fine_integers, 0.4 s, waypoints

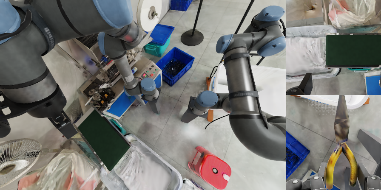R 268 -278 991, 3 2 -100, -96 -28 -4, 43. L -423 288 1360, -43 23 -87, 35 94 7, 87. Camera -344 -23 1658, 29 30 -91, 35 -92 -19
26845,-27781,99054,-24850,18583,-155,4326,-42272,28804,136042,-4433,-26107,-2125,8711

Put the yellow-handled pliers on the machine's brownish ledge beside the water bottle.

26706,-17922,105383,-27205,14920,-190,283,-42281,28815,136034,-4429,-26110,-2115,8712
